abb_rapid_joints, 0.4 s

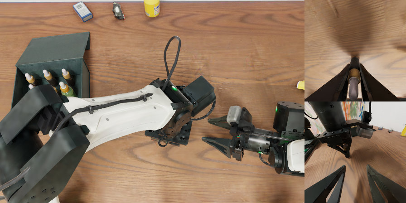R joints -4 99 14 36 -69 -44, 242 -108 69, 30 92 -27, 94 -32 -6, 49. L joints -50 108 68 -47 -6 -38, 234 0 43, 12 3 -99, -19 -98 -5, 22. Camera 6 -4 711, 44 7 -90, 5 -100 -5
T_ROB_R: MoveAbsJ [-3.9,99.5,14.1,36.1,-69.0,-44.1], vmax, fine, tool0;
T_ROB_R: g_MoveTo 49.0;
T_ROB_L: MoveAbsJ [-49.7,108.3,67.7,-46.6,-6.1,-38.5], vmax, fine, tool0;
T_ROB_L: g_MoveTo 21.7;

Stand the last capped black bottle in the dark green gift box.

T_ROB_R: MoveAbsJ [-15.1,80.2,13.1,12.1,-65.0,-49.1], vmax, fine, tool0;
T_ROB_R: g_MoveTo 50.0;
T_ROB_L: MoveAbsJ [-37.9,93.5,70.1,-58.8,-5.2,-31.4], vmax, fine, tool0;
T_ROB_L: g_MoveTo 10.3;
